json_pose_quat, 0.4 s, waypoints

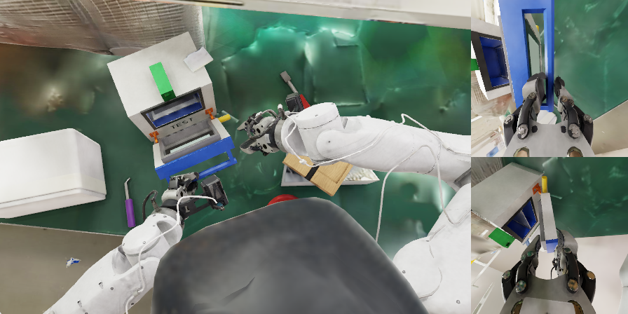R 387 -107 215, 41 45 -79, -86 -11 -50, 33. L 335 54 171, 57 -43 -70, -79 -6 -61, 16. Camera 179 -8 1038, 19 -7 -98, -34 -94 0
{"right": {"position": [0.387, -0.107, 0.215], "rotation": [0.321, -0.744, 0.586, -0.024], "gripper": 0.033}, "left": {"position": [0.335, 0.054, 0.171], "rotation": [0.070, -0.619, 0.684, -0.381], "gripper": 0.016}}

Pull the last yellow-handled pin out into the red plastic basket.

{"right": {"position": [0.441, -0.122, 0.143], "rotation": [0.268, -0.739, 0.617, -0.019], "gripper": 0.032}, "left": {"gripper": 0.000}}
